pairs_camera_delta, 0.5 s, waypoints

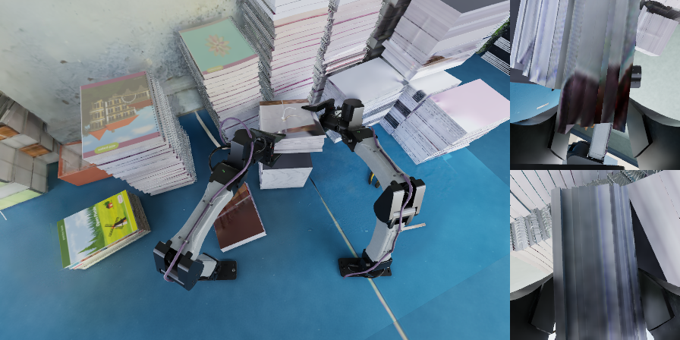R 208 -218 834, -62 -46 64, 10 76 64, 87. L 86 -90 694, 58 -48 66, 6 -78 -62, 61. Camera 921, -2 -45 -89

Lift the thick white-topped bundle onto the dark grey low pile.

R: position x=-4 y=+5 z=+5 rotation rx=+0.6 ry=-2.0 rz=-0.1 | L: position x=-3 y=-3 z=-3 rotation rx=+1.3 ry=+0.0 rz=-1.1 grip=-31
